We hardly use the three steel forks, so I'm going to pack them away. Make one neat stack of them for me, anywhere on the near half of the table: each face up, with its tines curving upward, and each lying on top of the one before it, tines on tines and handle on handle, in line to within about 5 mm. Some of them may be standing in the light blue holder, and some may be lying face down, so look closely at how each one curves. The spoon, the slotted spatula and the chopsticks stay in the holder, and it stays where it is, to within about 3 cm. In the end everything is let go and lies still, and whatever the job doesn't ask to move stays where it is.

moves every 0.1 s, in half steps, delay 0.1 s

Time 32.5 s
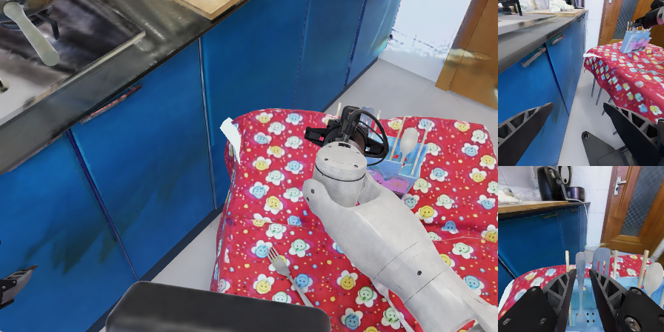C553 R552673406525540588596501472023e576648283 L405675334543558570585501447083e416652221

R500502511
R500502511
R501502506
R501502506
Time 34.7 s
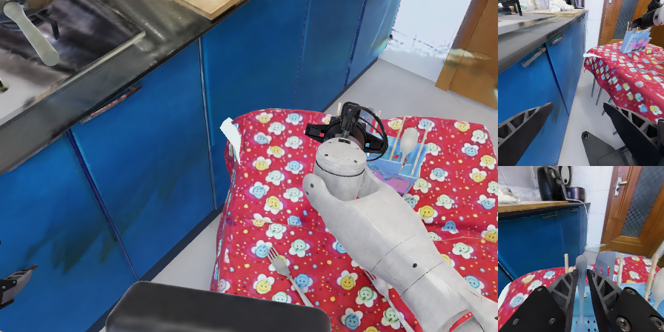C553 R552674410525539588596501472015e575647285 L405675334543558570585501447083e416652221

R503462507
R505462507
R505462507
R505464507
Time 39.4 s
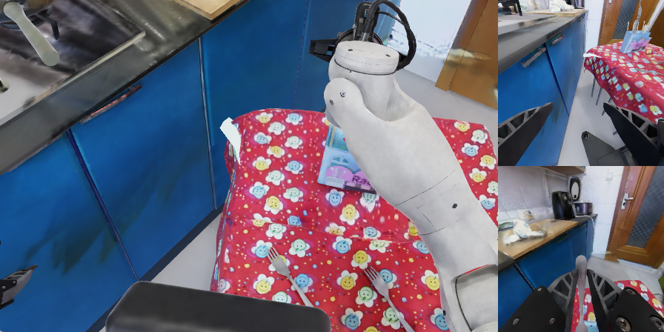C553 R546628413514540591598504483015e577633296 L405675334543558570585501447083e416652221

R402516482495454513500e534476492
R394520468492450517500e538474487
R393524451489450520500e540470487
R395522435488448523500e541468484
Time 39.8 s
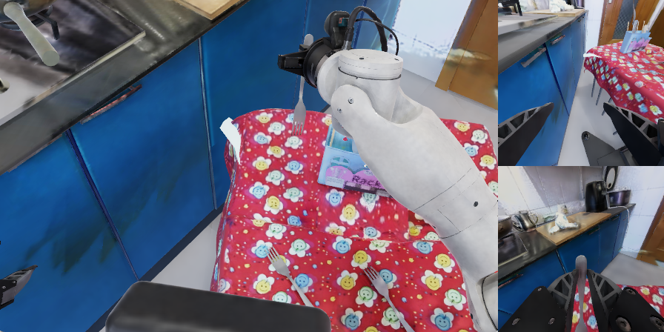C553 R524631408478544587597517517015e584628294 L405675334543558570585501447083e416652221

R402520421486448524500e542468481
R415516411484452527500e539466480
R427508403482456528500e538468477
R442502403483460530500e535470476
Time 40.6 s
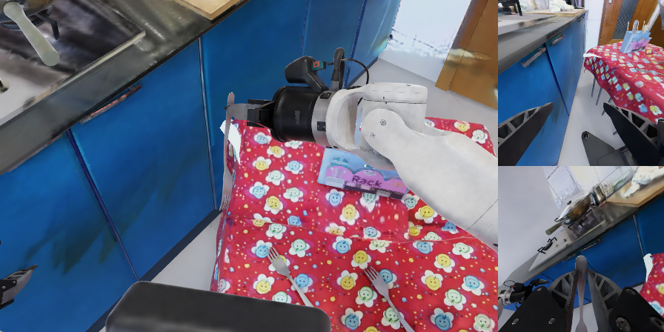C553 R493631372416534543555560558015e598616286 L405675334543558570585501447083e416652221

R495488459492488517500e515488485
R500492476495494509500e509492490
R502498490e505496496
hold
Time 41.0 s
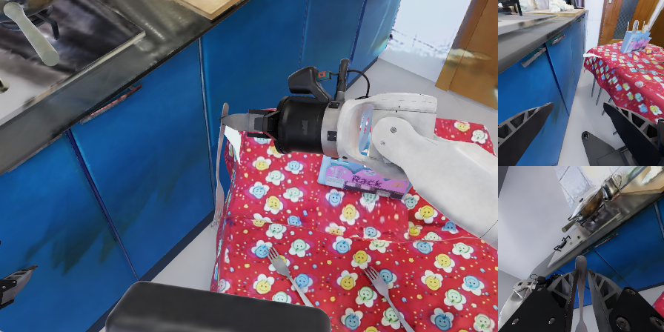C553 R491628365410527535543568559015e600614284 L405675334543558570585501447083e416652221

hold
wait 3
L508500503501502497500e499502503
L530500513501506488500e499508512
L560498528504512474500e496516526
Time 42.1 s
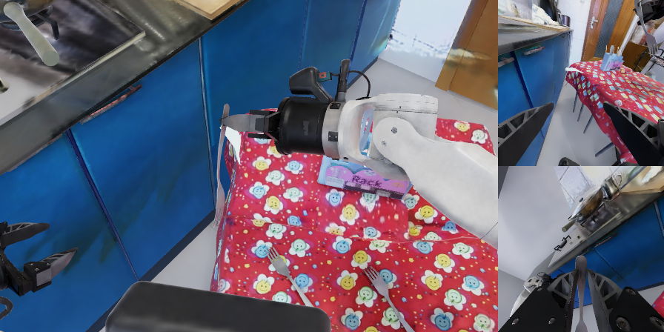C553 R491629364410527535543568559015e600614283 L426672342568539562572480434083e414657231

L644456534500538441500e492526576
L643450526496544441500e490522585
L635444519493546444500e490516590
L622442509490546448500e492510591
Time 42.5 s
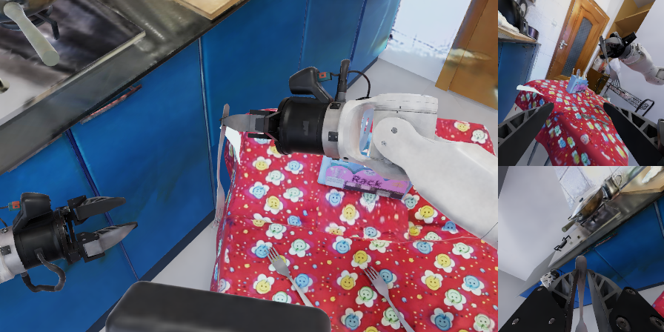C553 R491629364410527535543568559015e600614283 L455662349592504538536456418083e412661246

L606444503488544453500e491504589
L589448502484542459500e491496589
L571454503482542464500e491490587
L557462505480538470500e491486583
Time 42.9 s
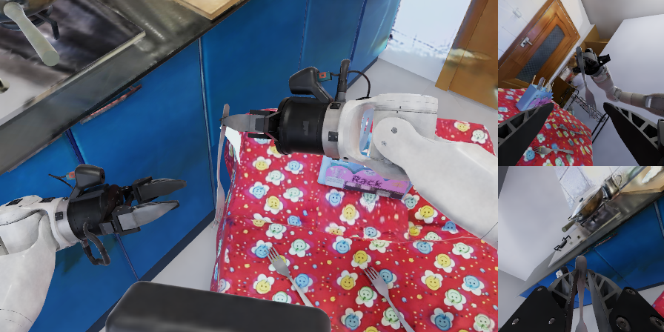C553 R491629364410527535543568559015e600614283 L476650349596474509492443418083e410662264

L542472510479532477500e493482573
L529480511479526483500e493480562
L520484515481520487500e491478554
L513490514484516489500e494480546
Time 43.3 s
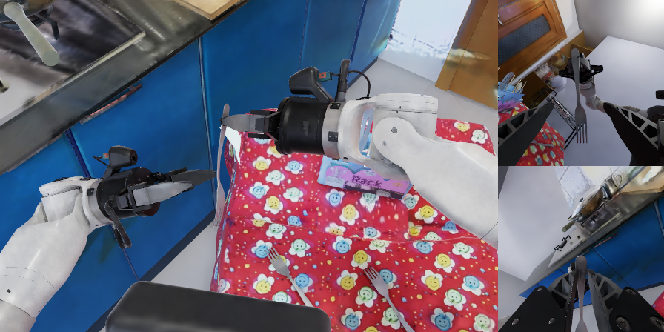C553 R491629364410527535543568559015e600614283 L484644351590458493465436432083e409658279

L506494515488512492500e495482537
L502496514489508496500e496486526
L500498509493504499500e498492514
Le498496505
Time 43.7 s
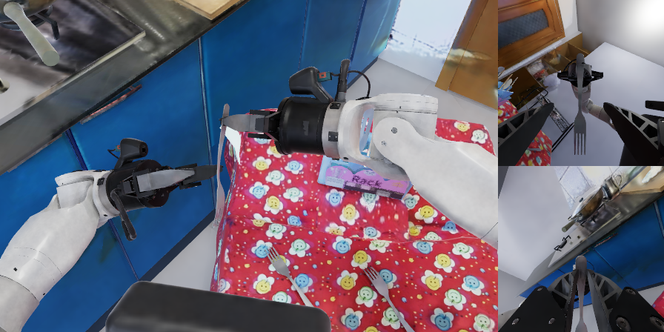C553 R491629364410527535543568559015e600614283 L486642353588453490457432441083e408655286

hold
hold
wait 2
L513494499e504502498
L531482495501498497500e510510493
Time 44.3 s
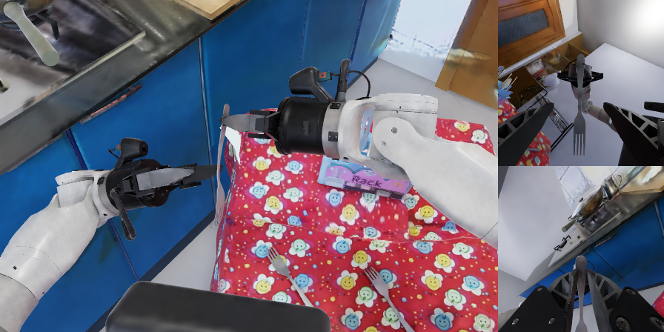C553 R491629364410527535543568559015e600614283 L486642354588453490457432441083e408655286

L535476491e513512490
L519486494e506508493
L504494498
hold
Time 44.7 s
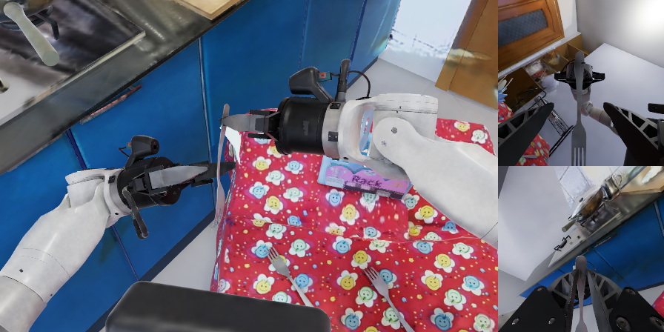C553 R491629364410527535543568559015e600614283 L491639353587452490456432441083e409656285

hold
hold
L500498500500500500460
L500500500500500500460
L500500500500500500460
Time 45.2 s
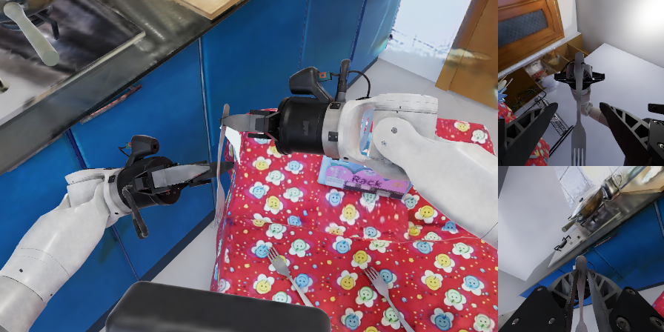C553 R491629364410527535543568559015e600614283 L491639353587452490456432441060e409656285

L500500500500500500460
L500500500500500500468
L500500500500500500483
hold
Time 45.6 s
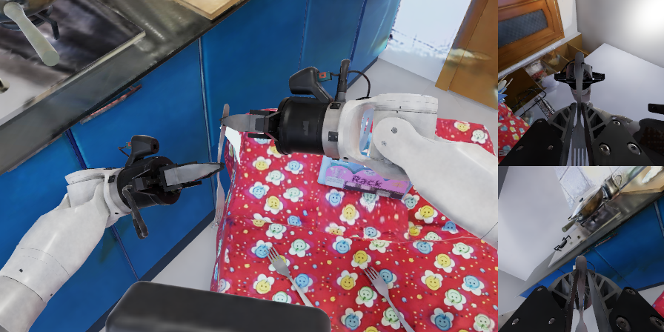C553 R491629364410527535543568559015e600614283 L491639353587452491456432441008e409656285

hold
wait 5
R501500502500500500517
R500500500500500500517
R500500500500500500512
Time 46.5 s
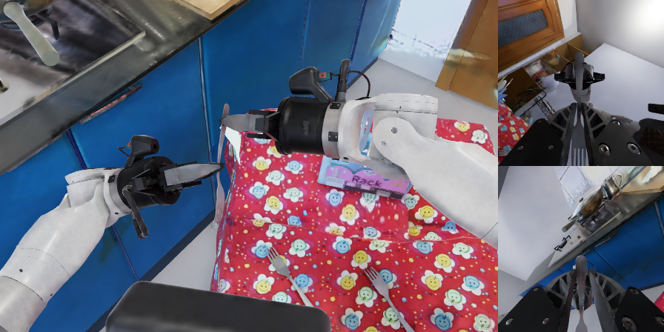C553 R491629364410527535543568559025e600614283 L491639353587452491456432441008e409656285

hold
hold
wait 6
R524462496e512482488
R569392478e535452460
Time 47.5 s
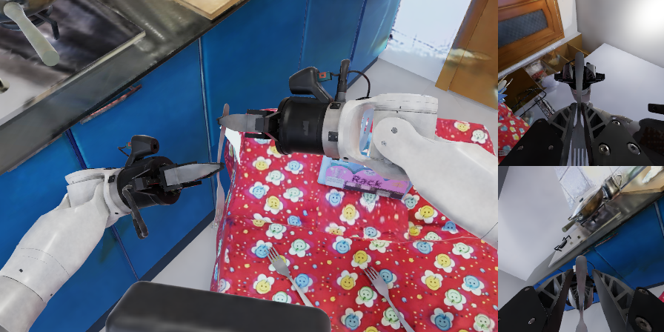C553 R492628364410527534543569559032e601613282 L491639353587452491456432441008e409656285

R579366471e541446449
R543418483e522470471
R505480491
R497500497
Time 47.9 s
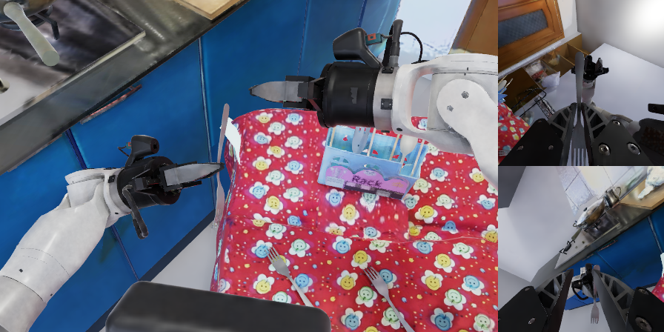C553 R503610361410527535543568559032e606606276 L491639353587452491456432441008e409656285

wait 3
L507502497e503500501
L529506487507506506500e506500508
L560514473515512513500e512496523
L585520460522518519500e518492536
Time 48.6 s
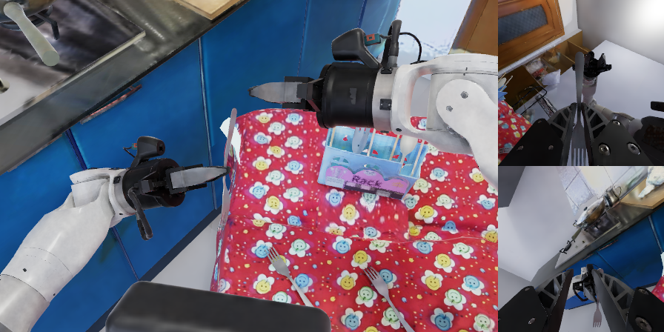C553 R503610360410527535543568559032e606606276 L495640351588455487457433440008e411656287

L603530446528524523500e525490546
L612538433536528528500e529484555
L612548422544532531500e531478561
L604560414552536534500e534470566
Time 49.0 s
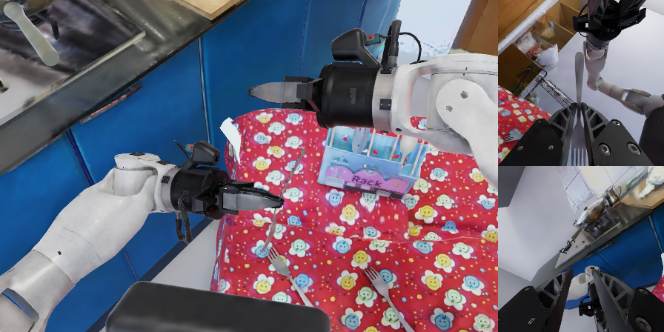C553 R503610360410527535543568559032e606606276 L516648339590477463458439433008e416653296

L592574416559538535500e537462569
L571586423566540534500e537454569
L548596435568542535500e538448566
L523604453570542535500e536442563
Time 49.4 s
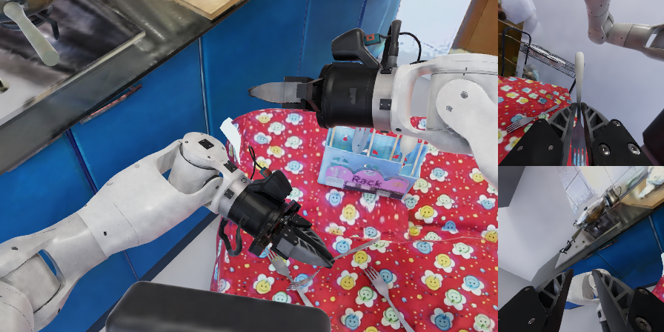C553 R503610360410527535543568559032e606606276 L533665322577522440451460423008e423646310

L502604475573542531500e534438557
L482600499570542530500e532434552
L467590519568542529500e531434545
L456578539563540529500e526434539
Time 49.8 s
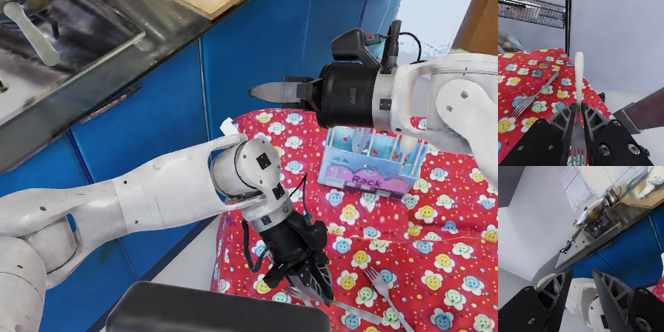C553 R503610360410527535543568559032e606606276 L532687319548568444434486426008e430633321

L452564550557536525500e523438532
L454548555548532520500e518446525
L456534550539526518500e514456518
L468520541528520514500e512466512
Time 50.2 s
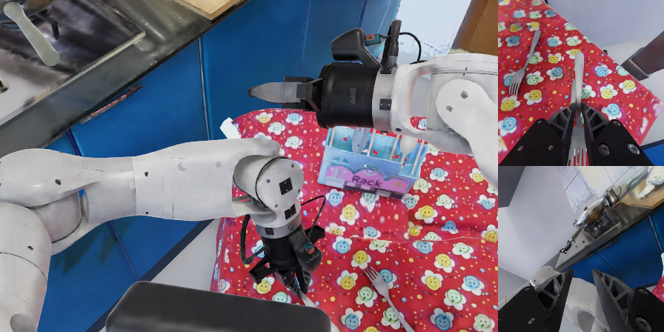C553 R503610360410527535543568559032e606606276 L523699329523591466418499442008e434622327

L480510524515512509500e508480508
L491504510506504504500e503492503
L495502504
hold
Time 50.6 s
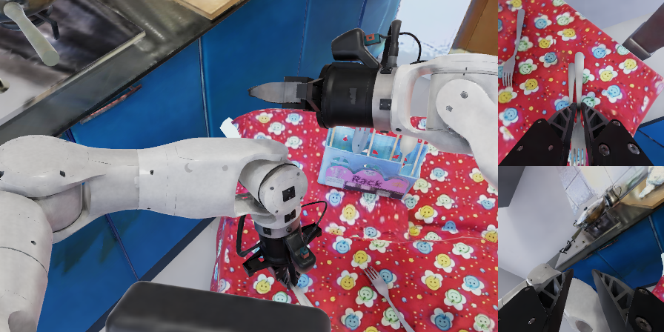C553 R503610360410527535543568559032e606606276 L520701333516595474415500448008e436618328

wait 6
L502506505
L507510510
L508510512
L506510508497500499500
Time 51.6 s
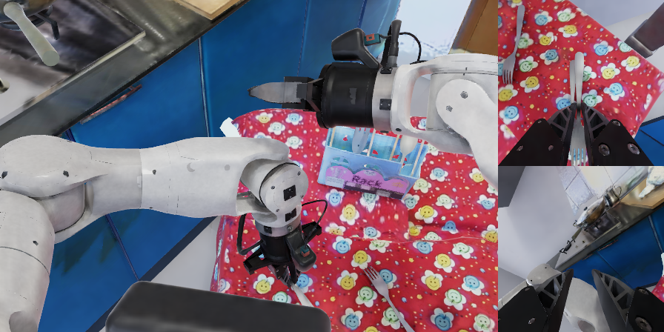C553 R503610360410527535543568559032e606606276 L520702334516595475415500448008e437618328

L506510508
L505508507
L505506502
L505506502
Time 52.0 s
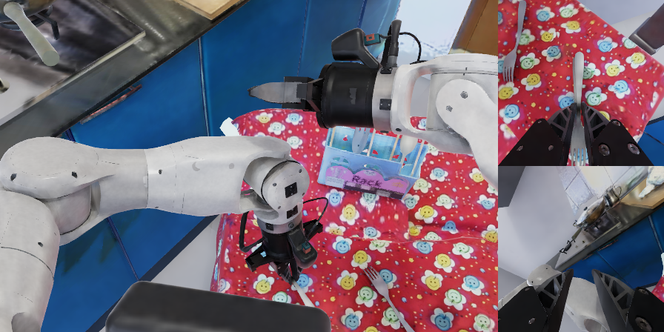C553 R503610360410527535543568559032e606606276 L521704336516595474415500448008e438619328

L505508502497500499500
L503508503
L505508502
L504506500497498499500
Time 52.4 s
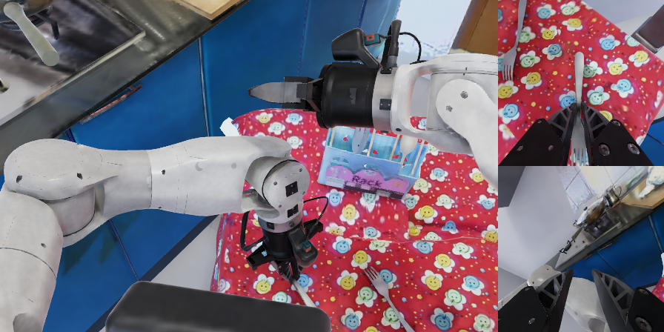C553 R503610360410527535543568559032e606606276 L522705337516595474415500448008e440620328

L504506498e505492502
L504506498e505492502
L502506499
L503508497
